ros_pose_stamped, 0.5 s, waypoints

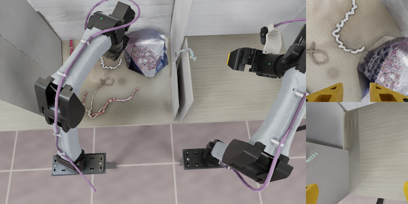R 274 -329 291, 52 31 -79, -1 -93 -37, 93. L 410 97 160, 30 16 -94, 79 -59 16, 24. Camera -28 -31 878, 30 -2 -95, -5 -100 0
right_pose: {position: {x: 0.2739, y: -0.3288, z: 0.2906}, orientation: {x: -0.945, y: 0.057, z: -0.265, w: 0.180}}
right_gripper: {position: 0.0930}
left_pose: {position: {x: 0.4097, y: 0.0968, z: 0.1603}, orientation: {x: -0.875, y: -0.452, z: -0.173, w: 0.000}}
left_gripper: {position: 0.0243}

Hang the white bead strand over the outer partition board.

right_pose: {position: {x: 0.2738, y: -0.3287, z: 0.2906}, orientation: {x: -0.945, y: 0.057, z: -0.265, w: 0.181}}
left_pose: {position: {x: 0.4183, y: 0.1460, z: 0.0716}, orientation: {x: -0.698, y: -0.715, z: -0.014, w: -0.023}}
left_gripper: {position: 0.0277}
